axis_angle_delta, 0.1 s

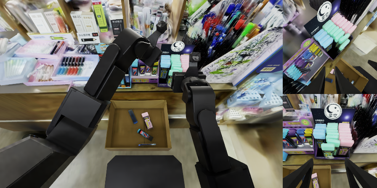R 537 -137 486, 86 0 -50, 0 -100 0, 58. L 600 -33 515, 42 -49 -76, -76 -65 0, 17. Base. Camera 218 25 882, 50 0 -86, 0 -100 0

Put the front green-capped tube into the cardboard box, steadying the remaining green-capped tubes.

right rotation: 0.90 0.43 -0.04 0.1; gripper: 5.7
left gripper: 1.7
base: 1.0 0.1 0.0
